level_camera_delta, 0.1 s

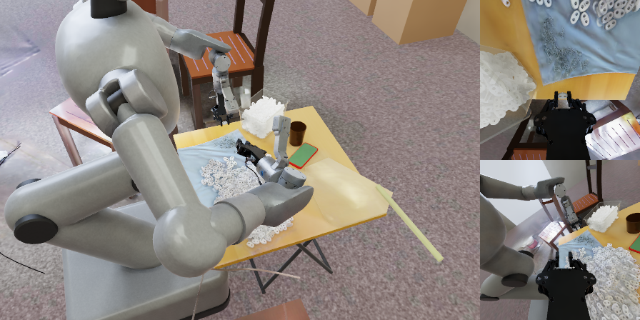R 13 806 846, -41 26 87, 83 50 25, 22. L -59 1004 1182, 5 99 -14, -94 0 -33, 21. Camera 1052, 0 72 70, 100 0 0

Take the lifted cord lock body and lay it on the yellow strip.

R516488472495491476501 L501529506501498501497
